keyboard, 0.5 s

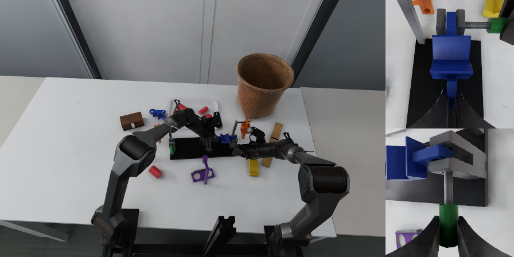R 206 865 460, -59 74 31, 79 61 6, 17. L 112 852 520, 59 80 6, 9 1 -100, 8. Camera 937, 1 83 56, 100 -2 0

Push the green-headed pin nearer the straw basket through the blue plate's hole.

R> x2 L> d2 f8 x8
